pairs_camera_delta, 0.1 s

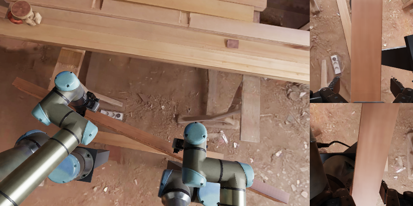R 178 250 943, 15 48 86, 27 -86 43, 49. L -322 51 1009, -3 42 91, -39 83 -40, 88. Camera 1863, 8 -19 -98

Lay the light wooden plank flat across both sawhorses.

R: position x=+0 y=+0 z=+0 rotation rx=+0.0 ry=-0.1 rz=+0.1 grip=-43 | L: position x=+14 y=+5 z=-1 rotation rx=+0.1 ry=-0.3 rz=+0.1 grip=+1
